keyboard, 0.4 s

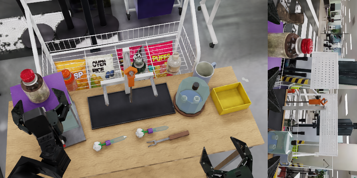R 263 835 278, -34 -1 94, 94 -4 34, 94. L -300 715 387, -42 18 89, 90 0 43, 94. Camera 1088, 0 88 48, 100 0 0

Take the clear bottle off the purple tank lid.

L> a7 f2 w16
